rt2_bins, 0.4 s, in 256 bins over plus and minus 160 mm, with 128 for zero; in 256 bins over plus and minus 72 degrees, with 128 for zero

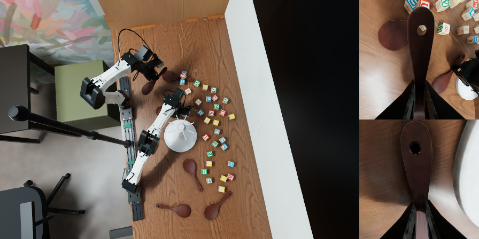R 316 155 14, 10 -5 -99, -27 -96 2, 14. L 231 354 160, 47 -13 -87, 44 -82 36, 13. Camera 299 -120 1261, 3 18 -98, 99 -15 0

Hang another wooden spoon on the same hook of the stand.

0 124 129 172 133 121 132 255 128 128 128 128 128 128 255
